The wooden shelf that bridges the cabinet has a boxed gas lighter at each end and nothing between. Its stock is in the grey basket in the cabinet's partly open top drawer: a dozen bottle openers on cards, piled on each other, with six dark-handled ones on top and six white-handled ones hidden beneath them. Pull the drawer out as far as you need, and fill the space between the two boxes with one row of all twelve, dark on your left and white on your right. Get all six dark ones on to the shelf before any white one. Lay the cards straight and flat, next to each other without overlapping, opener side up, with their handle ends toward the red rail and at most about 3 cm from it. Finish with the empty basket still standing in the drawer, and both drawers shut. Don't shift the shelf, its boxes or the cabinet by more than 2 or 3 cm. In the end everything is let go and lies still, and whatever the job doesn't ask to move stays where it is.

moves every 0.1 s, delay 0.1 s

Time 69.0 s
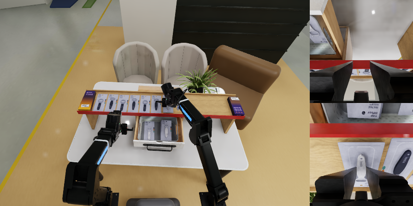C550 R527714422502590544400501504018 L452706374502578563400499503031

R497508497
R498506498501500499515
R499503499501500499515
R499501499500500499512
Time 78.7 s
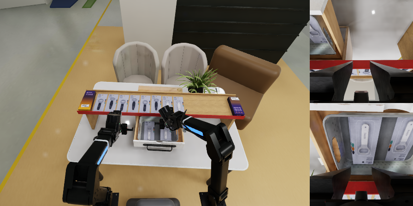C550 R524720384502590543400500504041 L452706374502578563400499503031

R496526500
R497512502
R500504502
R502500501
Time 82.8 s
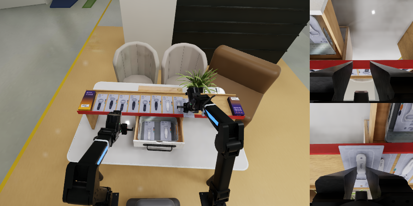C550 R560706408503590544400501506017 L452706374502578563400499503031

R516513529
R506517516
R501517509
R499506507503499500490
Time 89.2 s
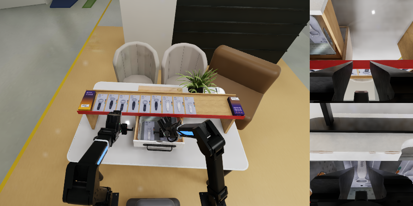C550 R524740382502589545400500504022 L452706374502578563400499503031

R501503499499499499483
R501503499499500500483
R501503498499500500483
R501493499495500500490
R501482499490499500490
R500466498485499500490
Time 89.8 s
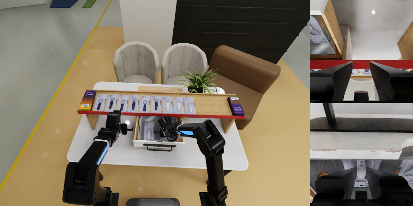C550 R524739381503591541400501504018 L452706374502578563400499503031

R499455496482500501490
R505453481488500501490
R512458466495500501490
R523456468505499500490
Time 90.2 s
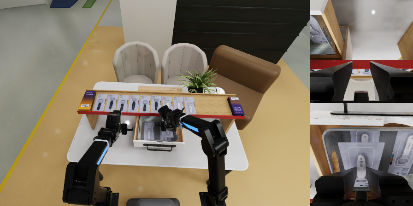C550 R526723379503596527400502504018 L452706374502578563400499503031

R531452478514499500490
R541455499518500499490
R545462514517500499490
R547478533511500500490
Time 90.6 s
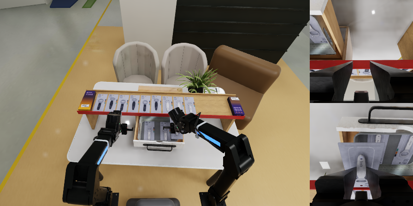C550 R538707371502591541400501504018 L452706374502578563400499503031

R547489545505499500490
R544495553502497501490
R543495554502497501490
R542495555501496502490
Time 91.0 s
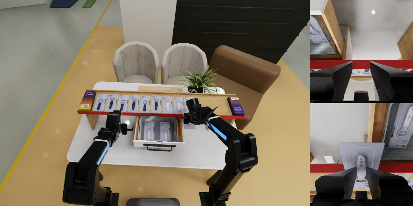C550 R558705388505589545400502507018 L452706374502578563400499503031

R543495554501497502490
R542496551500497501490
R542497550500497501490
R532505539500497501490
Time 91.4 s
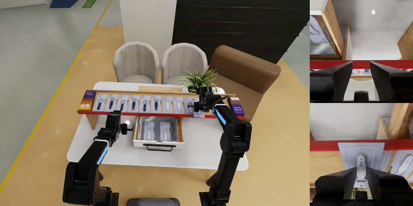C550 R577705409504589545400502507018 L452706374502578563400499503031

R524512529500497502490
R510518516500497502490
R502520509501497502490
R497510506502498501490
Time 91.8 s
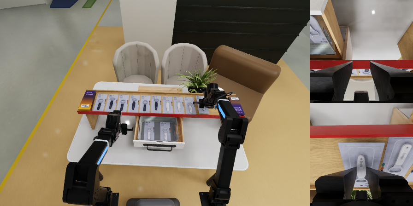C550 R586712418504590543400501506018 L452706374502578563400499503031

R497501506502498501490
R497496505502499501490
R497495505502499502490
R497495505502499502490
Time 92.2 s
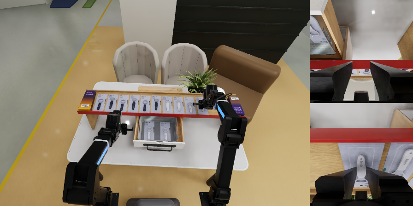C550 R586714419503590542400502505018 L452706374502578563400499503031

R497496504
R498497503
R499498502
R499498502
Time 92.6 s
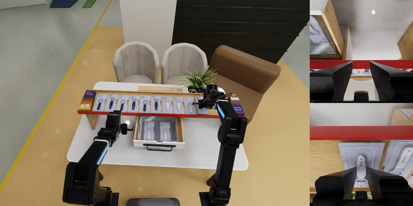C550 R585714419502590543400500504018 L452706374502578563400499503031

hold
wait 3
R500504499
R500508497
R500508497500500500515
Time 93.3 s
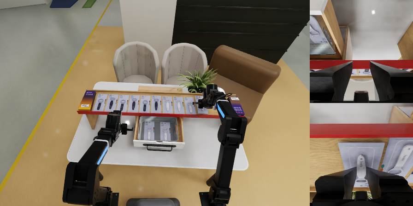C550 R585714420502590544400500504018 L452706374502578563400499503031

R501503497500500500515
R501500498500500500512
R501500498
R500501497
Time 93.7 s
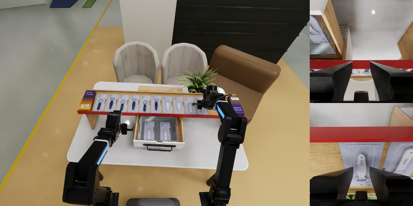C550 R585715420502589545400500504031 L452706374502578563400499503031

R500501497
R500501498
R500491495
R499482492
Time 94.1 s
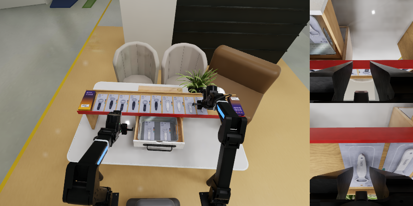C550 R585715419502590544400500504031 L452706374502578563400499503031

R491475487
R483475483
R465486477498500500500
R453496473497501500500
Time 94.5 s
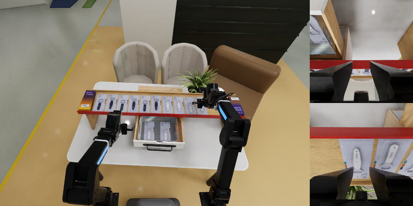C550 R581706414501589545400499503031 L452706374502578563400499503031

R445502470496501500505
R445502470497502500505
R446501470498502500505
R446500470498503499500
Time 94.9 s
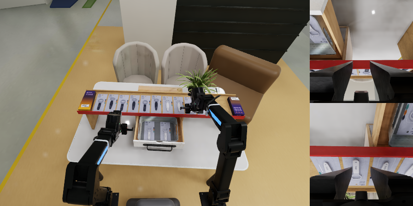C550 R559706402500591541400499501036 L452706374502578563400499503031

R446501470498503499500
R447502469498503500500
R454513472498503500505
R460523477499504499505
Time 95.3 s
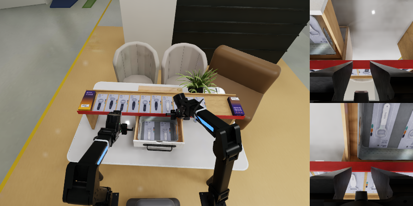C550 R537707390499592538400499500039 L452706374502578563400499503031

R473535486500504498500
R481542493500503499500
R489544498501503499500
R490543500502502499500
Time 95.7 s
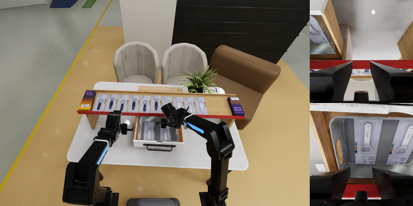C550 R526721383500593536400499502042 L452706374502578563400499503031

R491533500
R493525501
R497512502
R501505502
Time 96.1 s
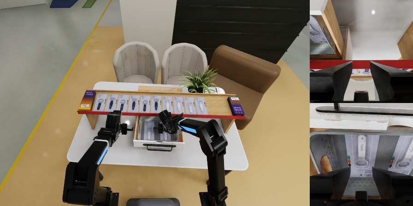C550 R523733383500593536400499502042 L452706374502578563400499503031

R502501501
R503501501
R503501501
R503501500
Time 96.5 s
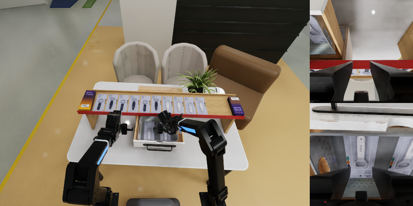C550 R522733383500593537400499502042 L452706374502578563400499503031

R502501500
hold
hold
hold
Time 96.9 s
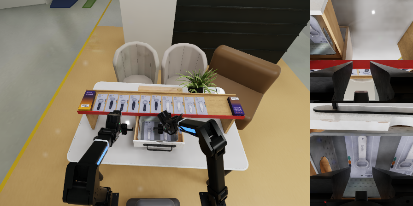C550 R523733383501593537400500503042 L452706374502578563400499503031

hold
R500506496
R499512493
R499518491
R499520492
R499517495
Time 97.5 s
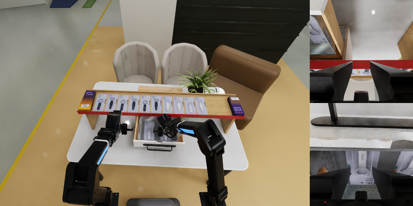C550 R523738380502593537400501503042 L452706374502578563400499503031

R499513499
R499506502501501501460
R499503501500501500460
R500503498499500500472
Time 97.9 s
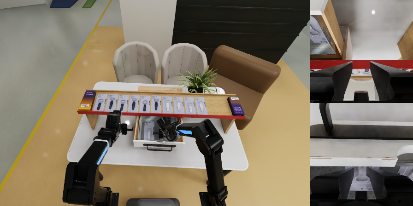C550 R523742380502592539400500504023 L452706374502578563400499503031

R501503497498500500483
R501503497498500500483
R501503497498500500483
R501493497495500500490
R500483498491500500490
R500469499487500500490
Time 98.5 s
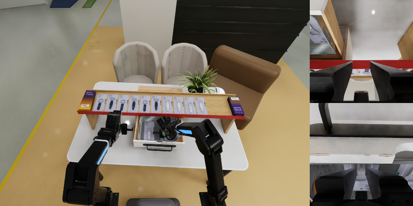C550 R523741379502594535400501504018 L452706374502578563400499503031

R500459500486500501490
R504456491489500500490
R507457479492499500490
R514455474500499500490
